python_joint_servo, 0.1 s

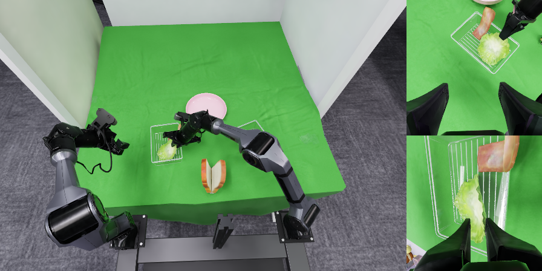R joints 46 134 -107 24 47 27, 341 131 75, 4 51 -86, 8 -86 -50, 18. L joints 28 75 -56 -35 67 78, 286 315 230, 42 -37 -82, -66 -75 0, 62. Camera -140 28 933, 52 -2 -86, -5 -100 -1
right.servo_j([0.796, 2.341, -1.862, 0.420, 0.818, 0.473])
right.gripper.move(0.018)
left.servo_j([0.482, 1.302, -0.985, -0.611, 1.172, 1.366])
left.gripper.move(0.062)

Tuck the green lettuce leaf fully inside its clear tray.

right.servo_j([0.759, 2.192, -1.783, 0.335, 0.894, 0.479])
left.gripper.move(0.063)
